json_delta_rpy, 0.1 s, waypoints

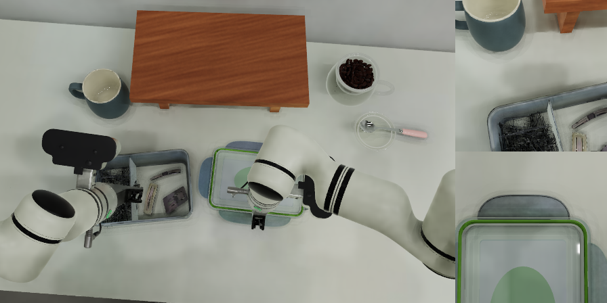R 282 -76 25, 0 -1 -100, -99 11 0, 18. L 312 171 107, 34 -7 -94, -14 -99 2, 30. Camera 149 2 851, 30 -2 -95, -1 -100 2

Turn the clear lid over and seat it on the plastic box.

{"right": {"position": {"x": -1.6, "y": 2.2, "z": -9.3}, "rotation": {"roll": 0.4, "pitch": 0.1, "yaw": 0.1}, "grip": 0.28}, "left": {"position": {"x": -15.8, "y": 21.2, "z": 34.2}, "rotation": {"roll": 0.1, "pitch": -9.6, "yaw": -24.9}, "grip": 0.48}}
